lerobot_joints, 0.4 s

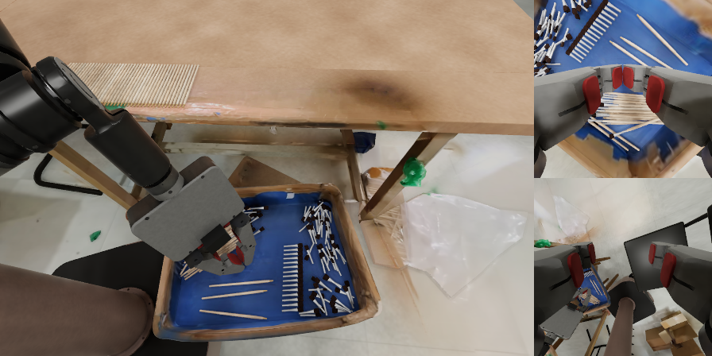R joints -48 109 -102 121 -23 -148 -141, 414 -423 347, 29 -1 -96, -65 -74 -18, 106. L joints -105 -120 151 -43 8 57 -1, 406 -7 27, 24 -25 -94, -92 -36 -14, 12. Camera 437 -139 562, 13 51 -85, 96 -28 -2
{"right_j1.pos": -48.3, "right_j2.pos": 108.8, "right_j3.pos": -101.7, "right_j4.pos": 120.9, "right_j5.pos": -23.1, "right_j6.pos": -147.5, "right_j7.pos": -140.7, "right_grip.pos": 100, "left_j1.pos": -104.7, "left_j2.pos": -120.5, "left_j3.pos": 151.2, "left_j4.pos": -42.5, "left_j5.pos": 8.3, "left_j6.pos": 57.4, "left_j7.pos": -1.0, "left_grip.pos": 11}

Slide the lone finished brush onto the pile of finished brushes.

{"right_j1.pos": -48.3, "right_j2.pos": 108.8, "right_j3.pos": -101.7, "right_j4.pos": 120.9, "right_j5.pos": -23.1, "right_j6.pos": -147.5, "right_j7.pos": -140.7, "right_grip.pos": 100, "left_j1.pos": -103.1, "left_j2.pos": -122.7, "left_j3.pos": 153.9, "left_j4.pos": -38.8, "left_j5.pos": 13.7, "left_j6.pos": 57.5, "left_j7.pos": -6.8, "left_grip.pos": 11}
